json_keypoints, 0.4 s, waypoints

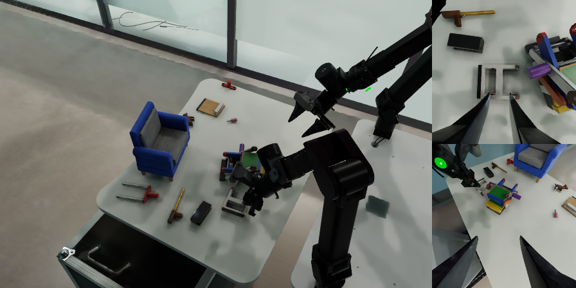R 245 -128 130, 45 62 -64, 81 -58 0, 74. L 291 142 45, 50 5 -87, 10 -99 0, 33. Camera 58 757 1024, 32 -58 -75, -88 -48 0
{"right": {"points": [191.8, -202.9, 206.9, 207.2, -100.9, 129.6, 283.5, -155.5, 129.7]}, "left": {"points": [231.8, 136.3, 148.6, 294.0, 116.2, 44.6, 288.6, 168.4, 44.6]}}

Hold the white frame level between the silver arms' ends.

{"right": {"points": [191.9, -203.0, 206.8, 207.2, -100.9, 129.6, 283.5, -155.6, 129.6]}, "left": {"points": [250.7, 138.4, 118.6, 313.0, 117.9, 14.6, 307.6, 170.7, 14.5]}}
